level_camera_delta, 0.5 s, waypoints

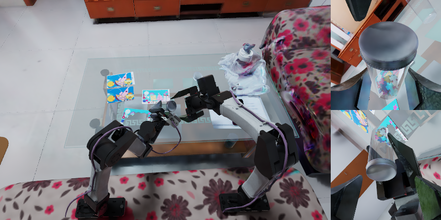R 46 711 490, -59 71 39, 28 63 -72, 87. L -14 762 533, 47 -12 88, 65 72 -25, 51. Camera 879, -1 83 56, 100 1 0

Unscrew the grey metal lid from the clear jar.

R484506514507497499500 L499500500500501501489
